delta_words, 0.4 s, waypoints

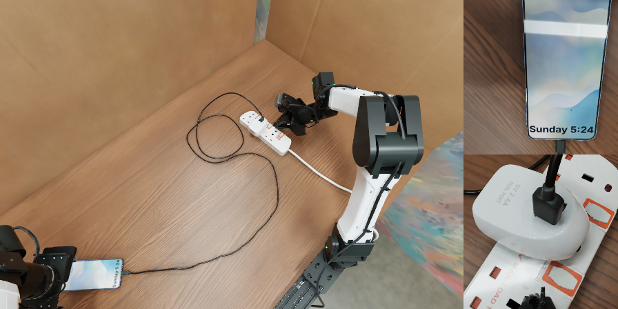R 158 709 480, -69 71 16, 24 2 97, 0. L -375 643 1, -7 100 -2, -5 2 100, 91. Camera 773, 0 89 46, 100 0 0

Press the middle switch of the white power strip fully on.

R right 1 down 3 tipright 1 L right 0 open 1
